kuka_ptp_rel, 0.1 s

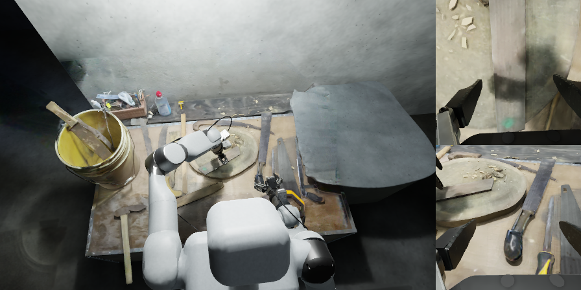R joints -92 72 28 115 14 -25 1, 432 -217 157, 83 10 -55, 14 -99 3, 100. L joints -24 -88 108 -52 -96 37 19, 582 -2 95, 7 -13 -99, -87 -50 0, 86. Camera -45 55 1454, 46 -3 -88, -9 -100 -1

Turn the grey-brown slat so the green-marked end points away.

L: PTP_REL {A1 0.31, A2 -0.56, A3 0.65, A4 1.05, A5 1.18, A6 -0.69, A7 1.82}
L: GRIP(85.6)
